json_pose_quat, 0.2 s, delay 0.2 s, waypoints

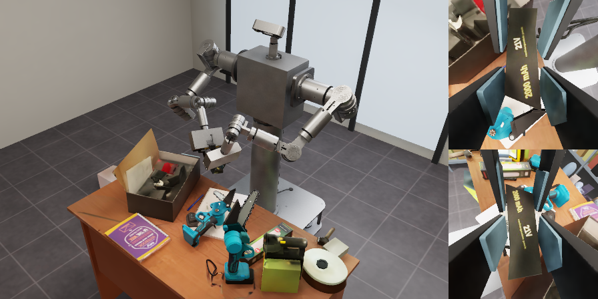R 397 -18 213, 34 59 -73, 92 -37 12, 35. L 412 26 210, -15 -45 -88, -96 29 1, 37. Camera 1501 1045 1330, -62 -55 -56, -67 75 0
{"right": {"position": [0.397, -0.018, 0.213], "rotation": [0.154, -0.759, -0.538, -0.332], "gripper": 0.035}, "left": {"position": [0.412, 0.026, 0.210], "rotation": [0.198, 0.580, -0.778, 0.139], "gripper": 0.037}}

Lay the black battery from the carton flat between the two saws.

{"right": {"rotation": [0.154, -0.760, -0.537, -0.332], "gripper": 0.052}, "left": {"position": [0.411, 0.025, 0.209], "rotation": [0.200, 0.580, -0.777, 0.139], "gripper": 0.000}}
